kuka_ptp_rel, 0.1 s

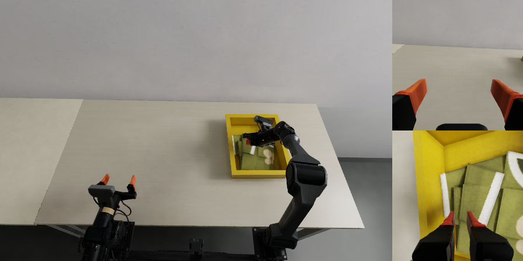R joints -15 112 -75 32 49 -20, 421 -250 98, 29 37 -88, 2 -93 -38, 20. L joints -3 -1 1 -1 19 -5, 178 298 173, 97 -3 -23, -2 -100 7, 100. Camera -138 0 996, 56 1 -83, 5 -100 2

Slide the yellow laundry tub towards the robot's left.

R: PTP_REL {A1 0.43, A2 1.36, A3 0.01, A4 0.93, A5 -1.46, A6 -0.82}
R: GRIP(16.2)
